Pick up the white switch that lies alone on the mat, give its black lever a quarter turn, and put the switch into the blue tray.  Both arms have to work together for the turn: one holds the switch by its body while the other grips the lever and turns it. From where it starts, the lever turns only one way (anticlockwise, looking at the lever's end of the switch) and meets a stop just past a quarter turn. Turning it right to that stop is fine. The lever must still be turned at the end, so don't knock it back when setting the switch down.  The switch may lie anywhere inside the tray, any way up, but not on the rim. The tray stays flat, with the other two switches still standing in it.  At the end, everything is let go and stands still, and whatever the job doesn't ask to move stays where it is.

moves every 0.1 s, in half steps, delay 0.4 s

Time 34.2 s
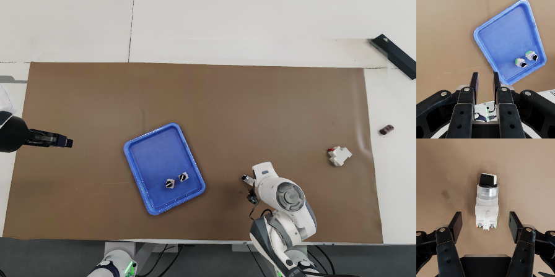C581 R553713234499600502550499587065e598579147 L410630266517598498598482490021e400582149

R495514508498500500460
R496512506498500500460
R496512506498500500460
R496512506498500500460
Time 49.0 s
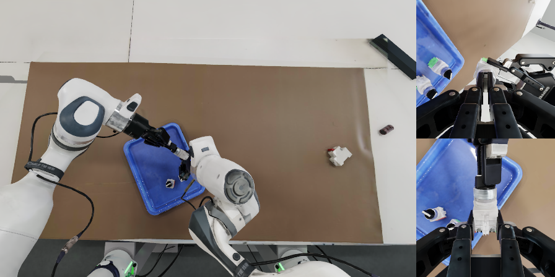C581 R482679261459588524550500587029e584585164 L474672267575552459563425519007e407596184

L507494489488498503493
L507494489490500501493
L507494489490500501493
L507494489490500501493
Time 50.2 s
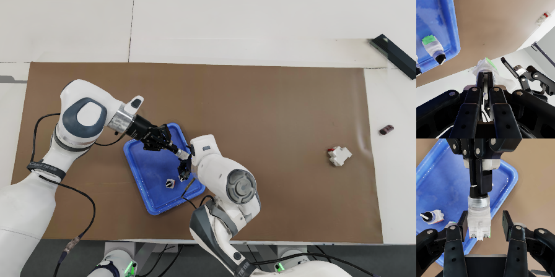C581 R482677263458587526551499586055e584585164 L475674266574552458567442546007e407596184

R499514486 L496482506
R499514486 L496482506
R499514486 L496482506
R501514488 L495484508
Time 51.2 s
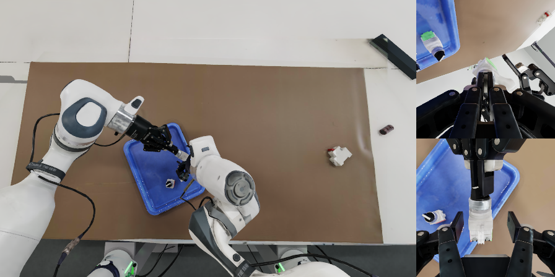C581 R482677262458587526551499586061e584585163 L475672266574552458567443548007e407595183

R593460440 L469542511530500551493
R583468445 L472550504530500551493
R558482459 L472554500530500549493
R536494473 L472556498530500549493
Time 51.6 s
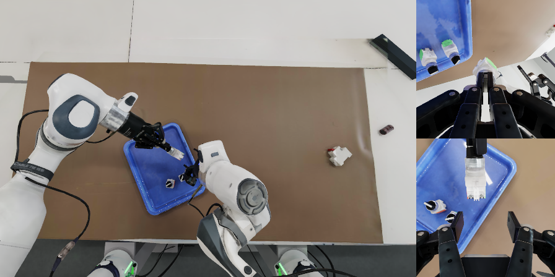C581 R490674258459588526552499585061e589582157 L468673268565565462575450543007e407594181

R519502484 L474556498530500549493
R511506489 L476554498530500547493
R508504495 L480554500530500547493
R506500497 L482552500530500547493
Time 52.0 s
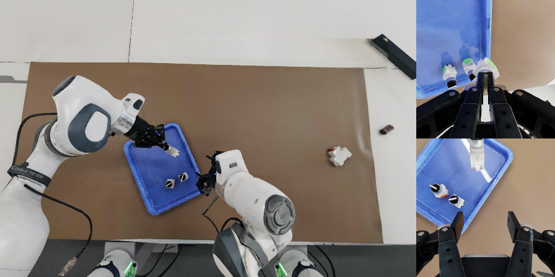C581 R500668252460588527552498585061e595579146 L465679270547584472586465537007e409591175

R502496496 L486552501530502547493
R502494496 L490548501530502545493
R502494496 L494536501523504532493
R502494496 L498530502516504519493
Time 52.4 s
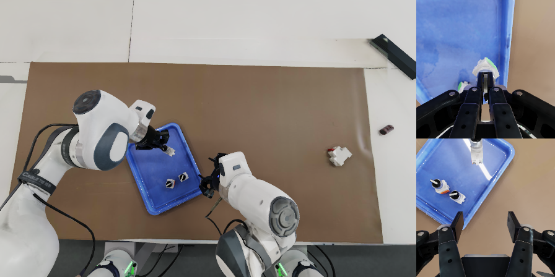C581 R501669251460588526551498586061e596579145 L461686270525595484592481534007e411589171

R502494496 L494524503513504511493
R502494496 L491522507511502509493
R502494498 L493522507509502509493
R502496498 L497522506509504507493
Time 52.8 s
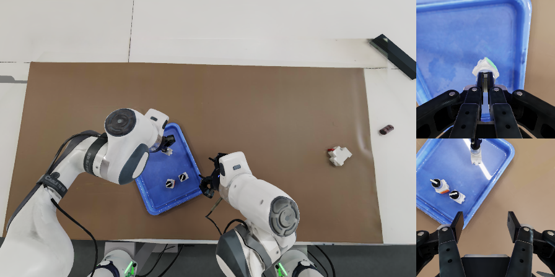C581 R502669251460588525551499586061e596579145 L461693269506600494594496533007e413588168

L499524508507504507493
L501524508507504507493
L501520508507504507493
L503516510507504507493
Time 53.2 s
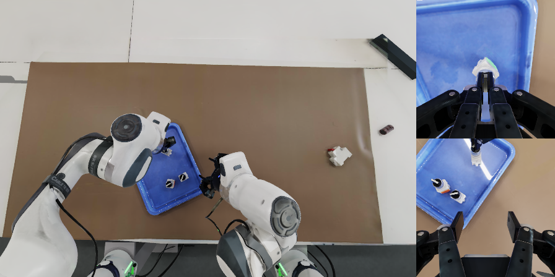C581 R502669251460588525551499586061e596579144 L460696269503600496594498533007e413588168

L505514510508504505493
L505512512508504505493
L505510512508504505493
L503510512506504504493
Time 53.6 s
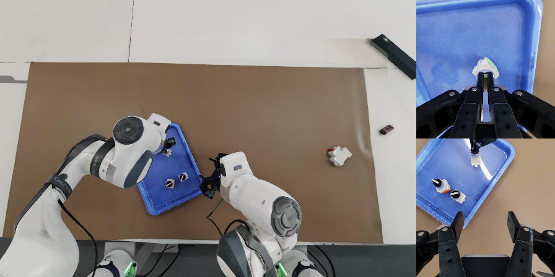C581 R502668250460588525551499586061e596579144 L459698269502600497594499533007e413588168

L503510512506504504493
L503510512506504504493
L503510512506504504493
L505510512506504504493
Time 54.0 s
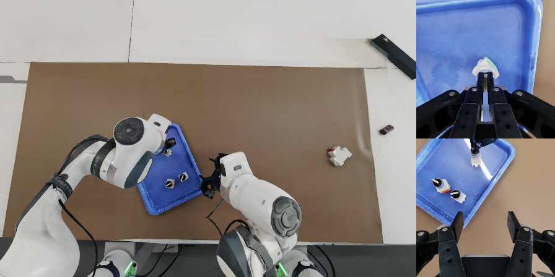C581 R502669250460588525551499586061e596579144 L459698269502600497594499533007e413588168

L503510512506504504493
L505510510506502504493
L503510510506502504493
L503510508
L503508508
L503508508
L503508508
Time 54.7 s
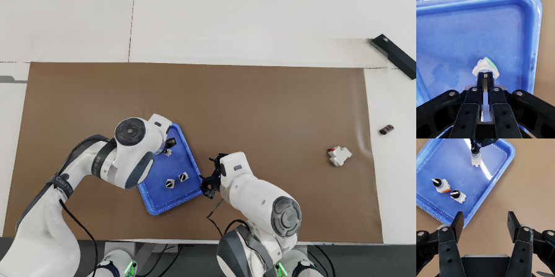C581 R502668250460588525551499586061e596579144 L459698269501600498595500532007e413588168

L503508508
L503508508
L503508506
L504506504
L502504504
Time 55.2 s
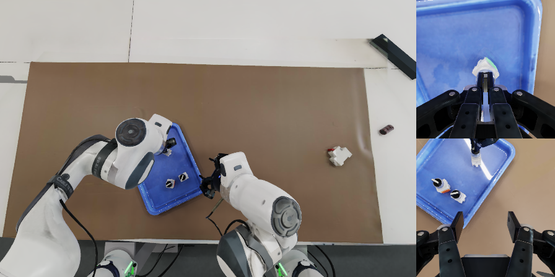C581 R502668250460588525551499586061e596579144 L459698269500600499595500532007e414588168

hold
hold
L498498502
L498496502
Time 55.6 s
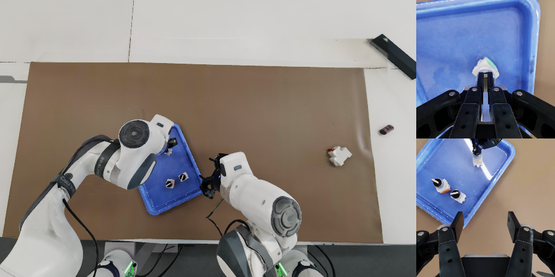C581 R502668250460588525551499586061e596579144 L460699270499600500595501532007e414589169

L498502502
L498508502
L498514502
L498518502
L498520500
L498520500
L496520500
L500500500
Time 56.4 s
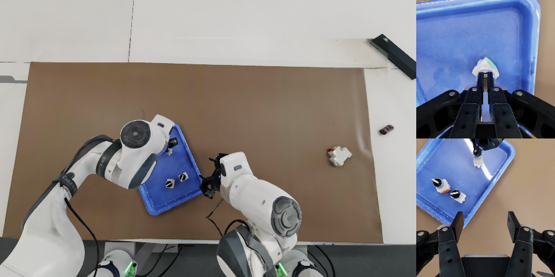C581 R502668250460588525551499586061e596579144 L460701270499600500595501531007e414589169

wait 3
L500500500500500500538
L500500500500500500538
L500500500500500500538
L500500500500500500527
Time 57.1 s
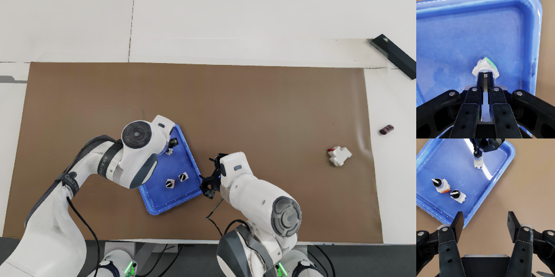C581 R502668250460588525551499586061e596579144 L460702270499600500595501531007e414589170

L498500500500500500514
hold
hold
hold
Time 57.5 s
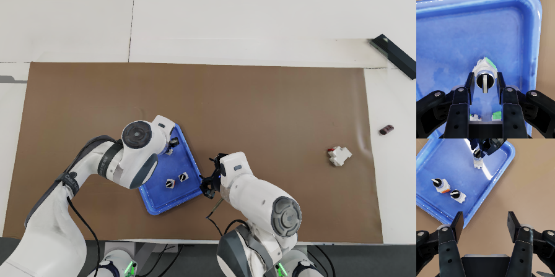C581 R502668250460588525551499586061e596579144 L460702270499600500595501531037e414589170

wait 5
L498474500
L498450500
L500410500
L498378498
L499370494
L497376492
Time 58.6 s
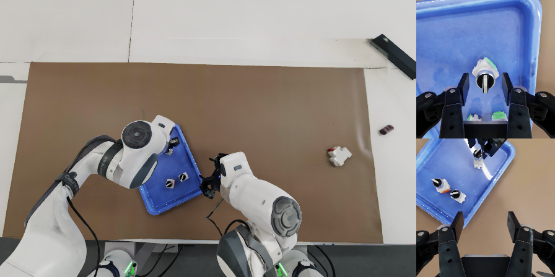C581 R502668250460588525551499586061e596579144 L460702270499600501595500531045e414589169

L499416492
L499454492
L499480494
L499492494
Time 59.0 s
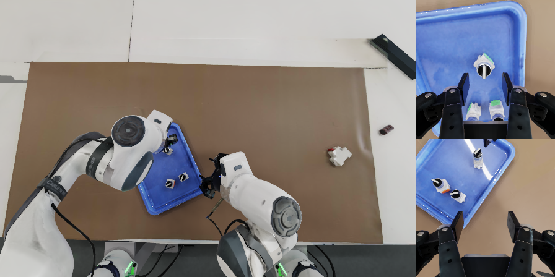C581 R502668250460588525551499586061e596579144 L460688271500600502595500532045e413587166

L501494494
L501492494
L501492494
L501492494
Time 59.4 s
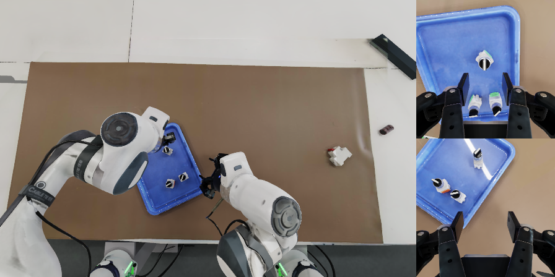C581 R502668250460588525551499586061e596579144 L460680271500600503595499532045e411586163

L501492494
L501492494
L500492496
L502494500
L502496502
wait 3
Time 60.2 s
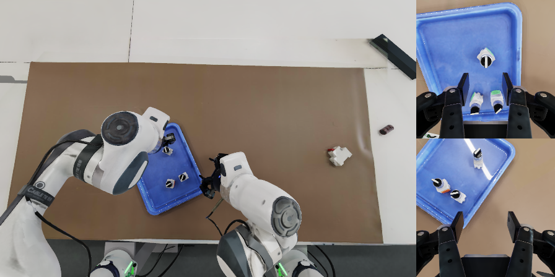C581 R502668250460588525551499586061e596579144 L460680270499600501595500532045e411586163

hold
hold
hold
hold
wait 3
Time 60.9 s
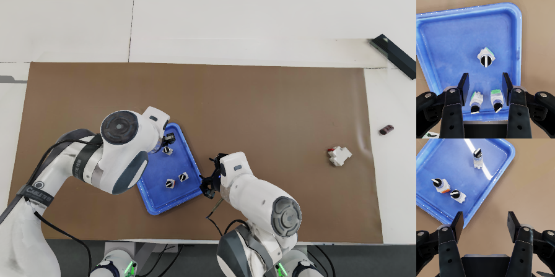C581 R502668250460588525551499586061e596579144 L460679270499600501595501532045e411586163

hold
hold
hold
hold
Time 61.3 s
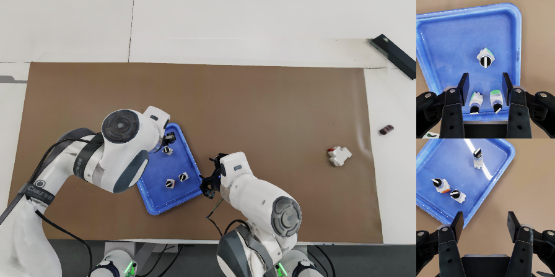C581 R502668250460588525551499586061e596579144 L460679270499600501595501532045e412586164

done
